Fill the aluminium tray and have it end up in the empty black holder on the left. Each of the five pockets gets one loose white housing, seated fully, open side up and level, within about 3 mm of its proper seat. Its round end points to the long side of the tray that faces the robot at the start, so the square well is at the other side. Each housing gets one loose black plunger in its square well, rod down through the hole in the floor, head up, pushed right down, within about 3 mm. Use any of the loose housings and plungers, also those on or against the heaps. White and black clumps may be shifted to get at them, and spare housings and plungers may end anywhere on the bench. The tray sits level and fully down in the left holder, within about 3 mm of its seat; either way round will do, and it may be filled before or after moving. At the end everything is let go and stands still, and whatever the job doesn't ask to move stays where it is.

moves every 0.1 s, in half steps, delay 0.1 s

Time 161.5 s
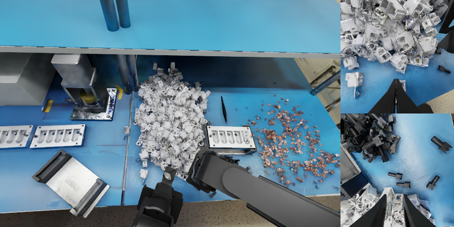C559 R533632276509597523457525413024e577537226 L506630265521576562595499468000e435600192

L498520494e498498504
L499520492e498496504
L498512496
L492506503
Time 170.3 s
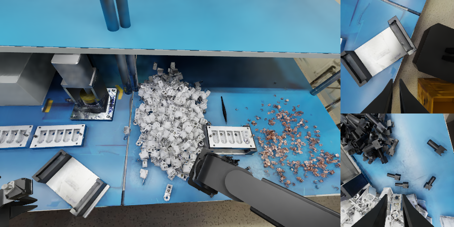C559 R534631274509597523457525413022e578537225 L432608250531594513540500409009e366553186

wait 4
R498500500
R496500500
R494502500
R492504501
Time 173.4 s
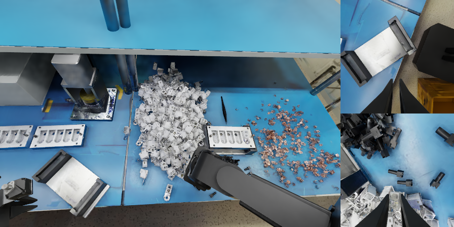C559 R532633277510596524456526414017e575538227 L432608250531594513540500409009e366553186

R492510493498500502491
R490510493498500502491
R492510493500498500493
R491510491498498502494
R489510491498498502494
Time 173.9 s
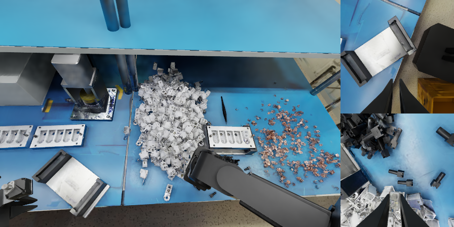C559 R532633277510596524456526414015e575538227 L432608250531594513540500409009e366553186

R493506491
R495506492
R497502490
R499500490
R499500490
R501498492
R503496490
R505494490
R507488488
R513480487
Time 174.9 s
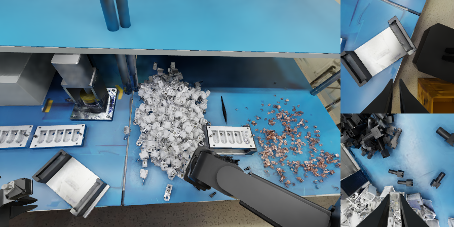C559 R532633277510597524456526414015e575538227 L432608250531594513540500409009e366553186

R519476487
R521472491
R516476493
R512478495
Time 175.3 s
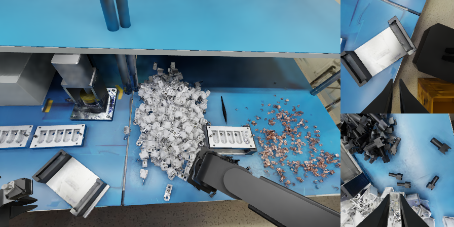C559 R534631275509597524456525414015e578537226 L432608250531594513540500409009e366553186

R510484497
R508486497
R508488499
R508488499
R508488499
R506488498
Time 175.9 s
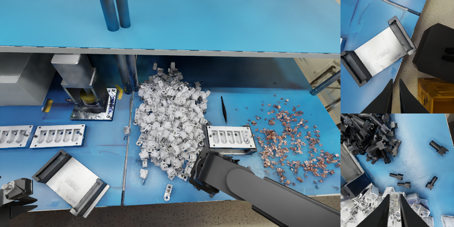C559 R535630275509597524457525414015e579536225 L432608250531594513540500409009e366553186

R506490500
R500496498
R500498498
hold
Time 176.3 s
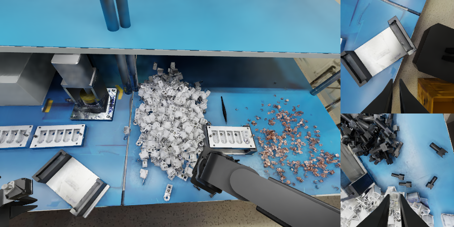C559 R535629275509597524457525414015e580535225 L432608250531594513540500409009e366553186

hold
hold
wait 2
R500494500
R500490500
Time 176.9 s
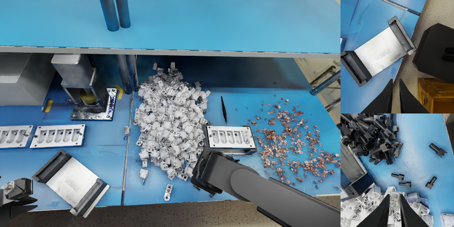C559 R535629275509597524457526414015e580534225 L432608250531594513540500409009e366553186

R500480500
R498474500
R496474500
R496478502
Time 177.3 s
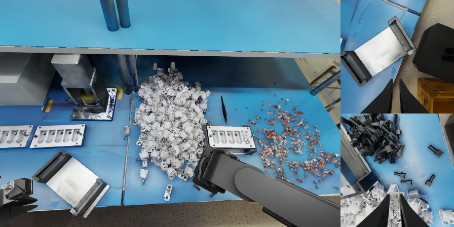C559 R536624275510597524457526414015e581533224 L432608250531594513540500409009e366553186

R494488500503526508490
R494494502505552514490
R490504493507574522490
R491516483506590526490
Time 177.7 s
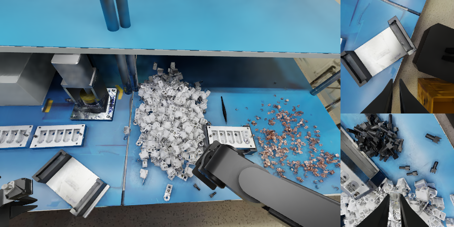C559 R537621277511596526426526438015e583535223 L432608250531594513540500409009e366553186

R487516481506592528490
R485510489508592529490
R478508495508592529490
R468508494508592529490
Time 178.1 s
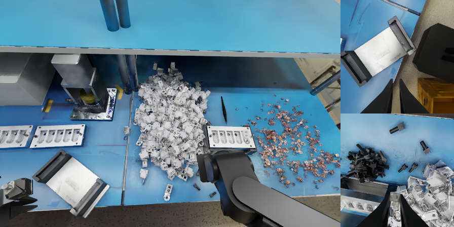C559 R541622276513596525401511509015e584547220 L432608250531594513540500409009e366553186

R460510495510592531490
R466512496510594531490
R480514499508596535490
R480518497500558524490
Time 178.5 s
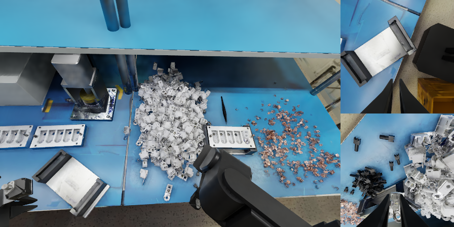C559 R537620276510596528422490561015e580563217 L432608250531594513540500409009e366553186

R497514488497574514490e499520490
R514488503503602508490e482558471
R514482503504632526490e489582449
R505502488501650540490e494592437
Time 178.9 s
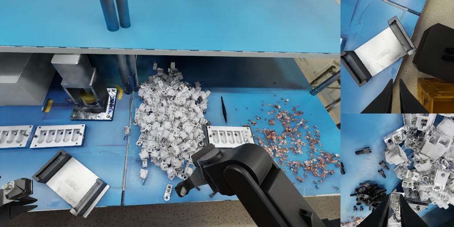C559 R534619279508593535461471587015e580573211 L432608250531594513540500409009e366553186

R514526467491650542490e508570440
R524534470492618530490
R505512484504596524490
R493502489511592523490e520492493
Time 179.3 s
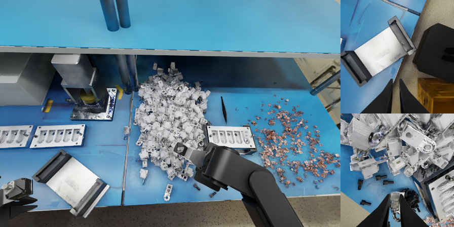C559 R537622276508597524561476575015e580583203 L432608250531594513540500409009e366553186

R493506487509588519490
R491506487507570516490
R485510489503556516490
R489512489501528510490
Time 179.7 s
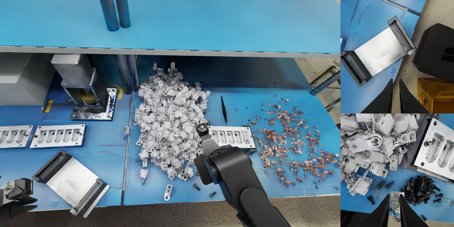C559 R539621277510596526596483524015e583581203 L432608250531594513540500409009e366553186

R492504495503504508490
R507494509509500515490e530480496
R523490516513504521490e543474489
R556482526517506513490
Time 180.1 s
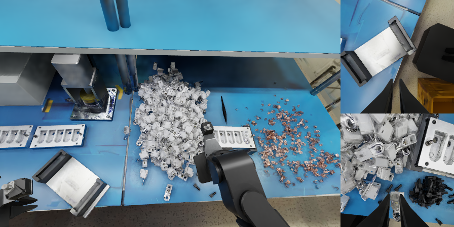C559 R539620278501595531597492522015e585580202 L432608250531594513540500409009e366553186

R544476531519506519490
R540478531518508523490
R547492523514508523490
R553498524512508523490
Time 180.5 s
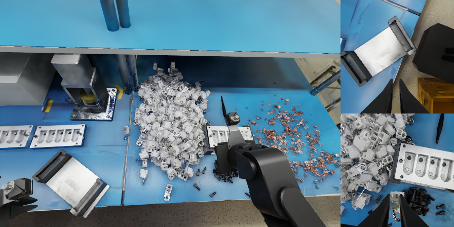C559 R546613286487587547598505519015e592578198 L432608250531594513540500409009e366553186

R556500528512510523490
R564506530511512523490
R564512528511512523490
R568514529511512523490
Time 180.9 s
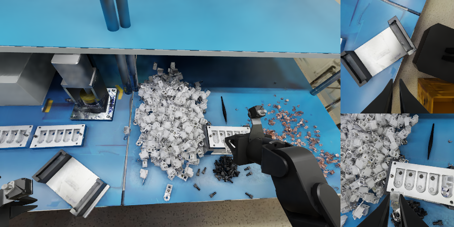C559 R553608294473576559596519518015e596578194 L432608250531594513540500409009e366553186

R566516526508510525490
R570520529508512525490
R566524526507510522490
R553530514499508514490
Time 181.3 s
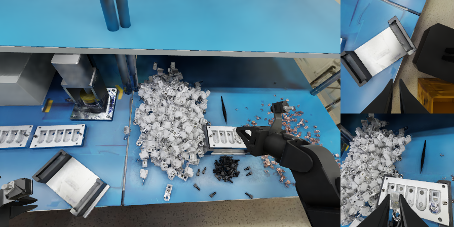C559 R562606300461563567592534521015e597578192 L432608250531594513540500409009e366553186

R547532513497510510490
R537522517501506510490
R535520516499506508490
R527518514499506508490
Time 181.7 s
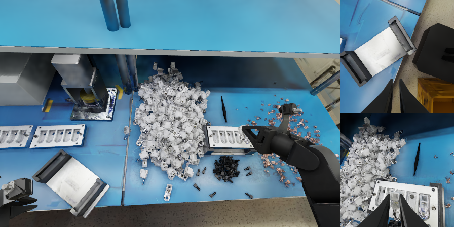C559 R567609302460561569591538519015e598578192 L432608250531594513540500409009e366553186

R515522509500506506490
R510528505496504506490
R506530502496502504490
R506524504498504504490
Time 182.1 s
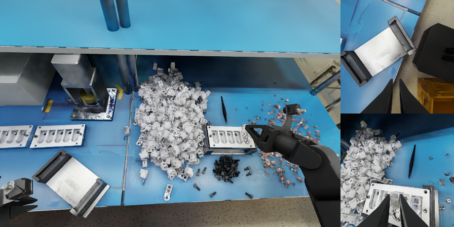C559 R571611304460559570590539519015e598577193 L432608250531594513540500409009e366553186

R496524502
R490526499
R488524499
R488524497494500504490
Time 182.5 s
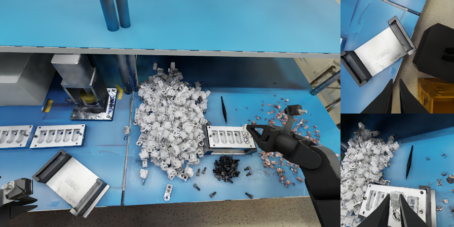C559 R572611305460558571590540518015e597577193 L432608250531594513540500409009e366553186

R488522497
R490522499
R490520499
R490520499
R492512499
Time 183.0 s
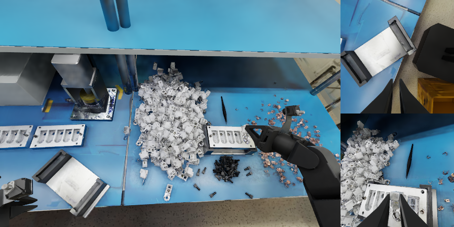C559 R571613304460559570590540517015e597577193 L432608250531594513540500409009e366553186

R496508500
R500504500
hold
hold
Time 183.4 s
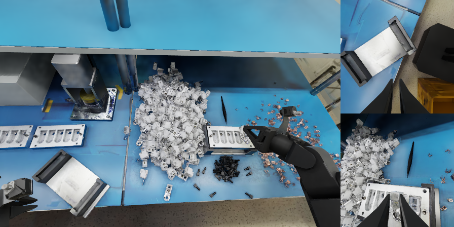C559 R571614304460559570590541517015e596578194 L432608250531594513540500409009e366553186

hold
R498502498
R496506496502500498490
R496510494504500498490
R493514491504500498490
R491518489504498496490
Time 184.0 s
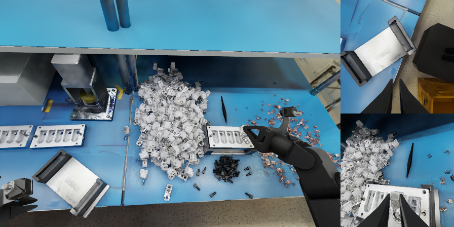C559 R571615304461558571590541516015e596578193 L432608250531594513540500409009e366553186

R487514489504498496490
R488506493
R486504493504496498490
R488500495
